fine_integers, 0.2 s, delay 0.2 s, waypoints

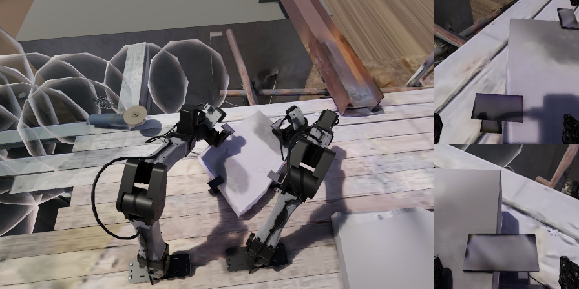R 459 -341 92, 73 46 -51, 54 -84 1, 85. L 453 -94 138, 49 -71 -51, -83 -56 0, 86. Camera -111 -38 932, 52 -4 -85, -10 -99 -2
45889,-34139,9158,-24155,-7081,-13824,8516,45283,-9375,13769,21115,-11134,12067,8601

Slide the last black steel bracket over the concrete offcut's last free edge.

44435,-34594,13958,-24061,-7301,-14056,8600,45245,-9369,13716,21129,-11104,12032,8572
